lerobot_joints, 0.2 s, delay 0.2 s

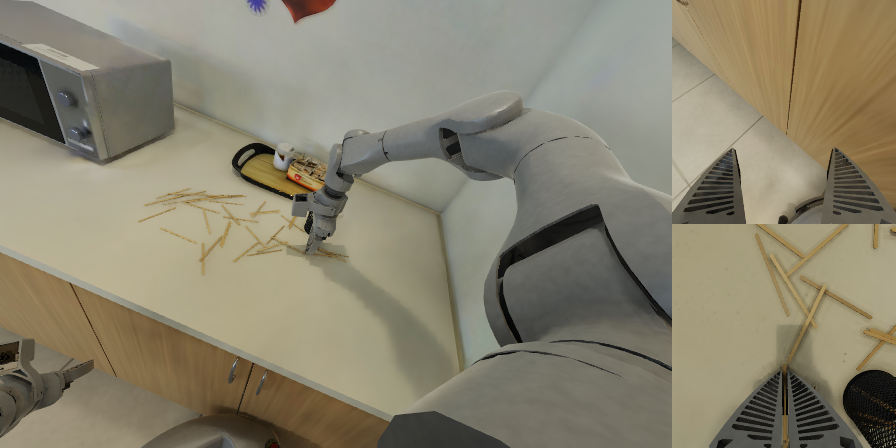R joints 54 -47 -145 -77 50 -27 43, 531 -396 18, 1 0 -100, 93 -36 1, 3. L joints 67 1 0 -102 -1 54 -1, 455 224 -176, 53 -2 -85, -2 -100 1, 119. Base. Head -33 45. Camera 60 -10 641, 57 -54 -62, -45 -84 32
{"right_j1.pos": 53.8, "right_j2.pos": -47.4, "right_j3.pos": -144.8, "right_j4.pos": -77.0, "right_j5.pos": 50.2, "right_j6.pos": -27.5, "right_j7.pos": 43.2, "right_grip.pos": 3, "left_j1.pos": 66.8, "left_j2.pos": 1.0, "left_j3.pos": 0.3, "left_j4.pos": -102.4, "left_j5.pos": -0.7, "left_j6.pos": 53.7, "left_j7.pos": -1.1, "left_grip.pos": 99, "forward.pos": 0.0, "left.pos": 0.0, "turn_left.pos": 0.0, "pan.pos": -33.4, "tilt.pos": 45.2}

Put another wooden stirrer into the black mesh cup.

{"right_j1.pos": 57.3, "right_j2.pos": -47.9, "right_j3.pos": -145.0, "right_j4.pos": -78.5, "right_j5.pos": 51.9, "right_j6.pos": -31.9, "right_j7.pos": 44.6, "right_grip.pos": 1, "left_j1.pos": 66.8, "left_j2.pos": 1.0, "left_j3.pos": 0.3, "left_j4.pos": -102.4, "left_j5.pos": -0.7, "left_j6.pos": 53.7, "left_j7.pos": -1.1, "left_grip.pos": 99, "forward.pos": 0.0, "left.pos": 0.0, "turn_left.pos": 0.0, "pan.pos": -33.4, "tilt.pos": 45.1}
